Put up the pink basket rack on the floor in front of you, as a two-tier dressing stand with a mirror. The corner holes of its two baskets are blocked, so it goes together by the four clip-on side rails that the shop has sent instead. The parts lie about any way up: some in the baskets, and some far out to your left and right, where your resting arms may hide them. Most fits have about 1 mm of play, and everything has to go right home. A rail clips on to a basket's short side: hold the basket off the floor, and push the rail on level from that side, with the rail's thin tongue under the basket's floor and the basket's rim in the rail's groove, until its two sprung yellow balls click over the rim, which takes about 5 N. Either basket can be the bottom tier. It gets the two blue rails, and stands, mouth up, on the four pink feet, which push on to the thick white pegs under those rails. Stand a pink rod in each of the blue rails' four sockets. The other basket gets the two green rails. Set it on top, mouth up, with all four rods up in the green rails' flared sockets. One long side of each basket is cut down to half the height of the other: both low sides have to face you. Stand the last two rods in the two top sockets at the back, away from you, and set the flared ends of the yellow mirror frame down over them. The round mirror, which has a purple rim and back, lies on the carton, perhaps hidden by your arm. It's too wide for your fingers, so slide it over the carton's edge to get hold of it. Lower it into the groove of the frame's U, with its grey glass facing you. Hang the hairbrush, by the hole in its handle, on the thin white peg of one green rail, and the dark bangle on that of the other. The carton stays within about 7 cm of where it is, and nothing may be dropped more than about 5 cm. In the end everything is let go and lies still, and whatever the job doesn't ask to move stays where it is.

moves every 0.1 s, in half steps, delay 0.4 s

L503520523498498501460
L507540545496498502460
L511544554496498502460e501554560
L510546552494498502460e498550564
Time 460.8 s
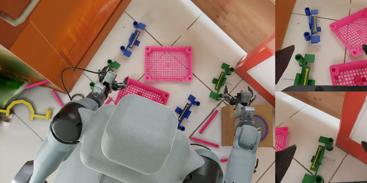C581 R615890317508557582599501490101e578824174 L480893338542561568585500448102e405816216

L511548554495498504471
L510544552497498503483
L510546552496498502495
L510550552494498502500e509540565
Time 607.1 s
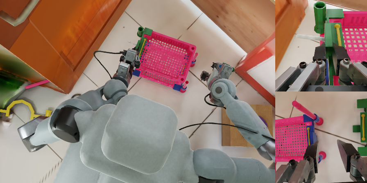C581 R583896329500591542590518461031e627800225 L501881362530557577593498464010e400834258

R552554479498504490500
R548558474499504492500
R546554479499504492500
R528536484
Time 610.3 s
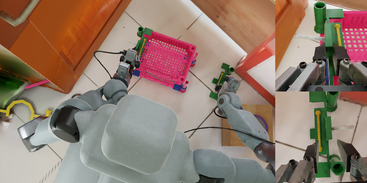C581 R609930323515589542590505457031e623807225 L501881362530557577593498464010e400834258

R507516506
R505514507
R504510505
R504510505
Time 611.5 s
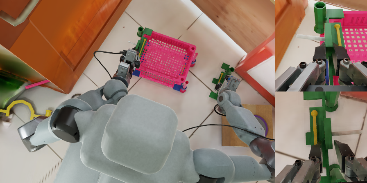C581 R611937325516590542590505457010e621811229 L501881362530557577593498464010e400834258

hold
hold
hold
hold
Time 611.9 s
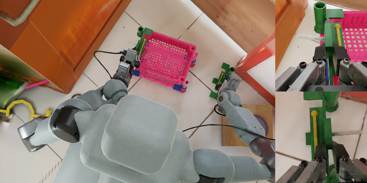C581 R611937325516589542590504457010e621810228 L501881362530557577593498464010e400834258

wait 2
R495470498
R487442495
R485442500
R470442512
R463440511500498500491
R457432515
R453432517503496501491
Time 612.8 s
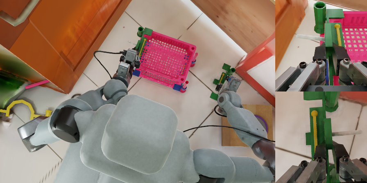C581 R610929324516589542590504456010e623807226 L501881362530557577593498464010e400834258

R451434518502494499491
R450436516
R465454514 Le493496509
R465456514 Le491496510
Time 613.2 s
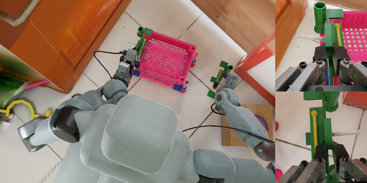C581 R603917325516590541590503457010e625804225 L501881362530557577593498464010e400834258

R462448513500498500491
R450436520500496500491
R464452517
R463454515503496501491 L500496504
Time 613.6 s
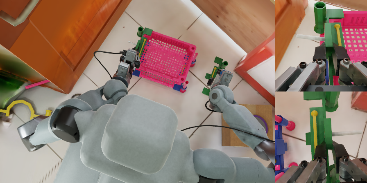C581 R595908326517590541591502458010e625803226 L501881362530556577593498464010e400834259

R461448511500496500491 L503492507502500499492
R453438517 L504488509
R464452517 L501492508
R471462514502496499491 L500496504
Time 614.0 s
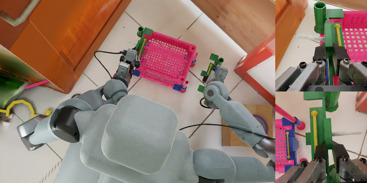C581 R588899328516590541592502460010e625803229 L501880362531557577593498464010e400834260

R474466511
R473466513
R479472511 Le493496509
R484476509 Le492496512
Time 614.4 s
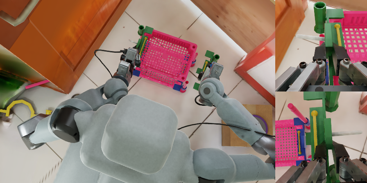C581 R581890330516590541592501461010e625804231 L501879364531556577593498464010e400834261

R486480508
R488484507
R490484506500498500491e506488519
R490484506e506484521
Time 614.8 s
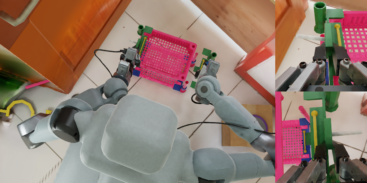C581 R577885331516590541592501462010e625804234 L501879364530556577593498464010e399834261

R492484507
R493492503
R494494502
R498498501
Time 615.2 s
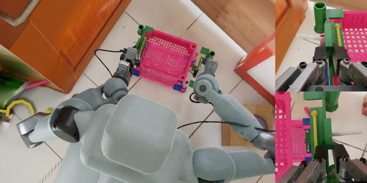C581 R575881332516590541593501462010e625803237 L501879364531556577593498464010e399834262

R499498503
hold
hold
R490498513
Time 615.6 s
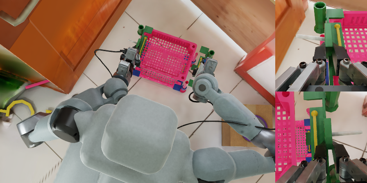C581 R574881332516590541593501463010e625803238 L501879364531556577593498464010e399834262

R479498524501498502491
R472500522
R476502514
R474502511
R477502512e496496528
R478504509502500506491e502490516
R484504509503498507491
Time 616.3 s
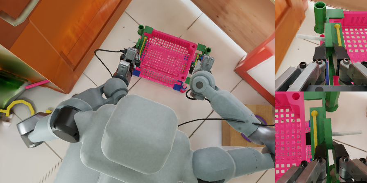C581 R569880335514590541593502464010e624805242 L501879364531556577593498464010e399834262

R481502508503498507491
R477500507 L504500498
R473498507 L505500496
R474498506 L503500497
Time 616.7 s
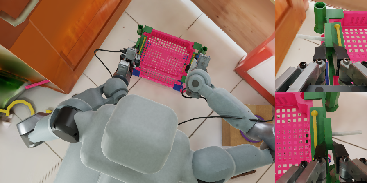C581 R567881337513590542593504463010e623805246 L501879364530556577593499465010e399834262

R481492506499500498491e496494528
R481488506498500496491e495490536
R491488506498498494491
R497490503498498494491
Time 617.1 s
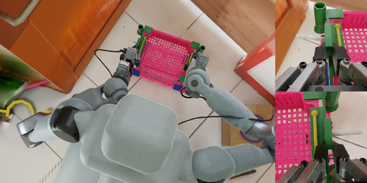C581 R564881338512590543593506463010e622805247 L501879364530556577593499464010e399834262

R501492502500498494491
R501496502e505486511
R499496503e506486509
R497496503
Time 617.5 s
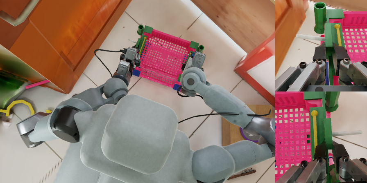C581 R563879338516590541593500463010e622804252 L501879364531556577593498464010e399834262

R496498502
R496498502
R496498502
R496498502
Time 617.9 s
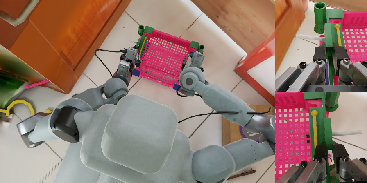C581 R563879338517590541593499463010e622803253 L501879364531556577593498464010e399834262

R496498502
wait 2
R499514498 L501518497499502498492
R501528493497502499491 L502536495
R500528489 L503538492497502497492
R500518496497500497491e499492518 L502526495
R502514499498500496491e500486522 L502518499498502496492
R500512500 L500518500
R498512501498500496491 L500520500498500496492
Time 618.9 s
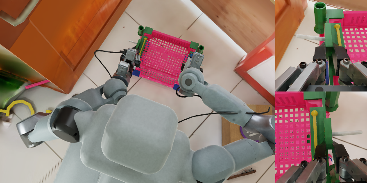C581 R563882337518590540593498463010e621803254 L501883363532556577593497464010e399833262

R498512501 L500518500
R491512504e495492524 L492514501
R484514504e492490529 L484510504
R489514505 L489506505501500502491
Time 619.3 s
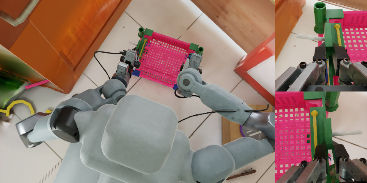C581 R563884337520590540593496463010e621802257 L501887364533555576593495463010e398833262

R498516501502500504491 L498506501502502504492
R502518499 L504506498502502504492
R503520497500500504491 L506508498500500504492
R507524497500500506491e510488492 L509512496500500506492
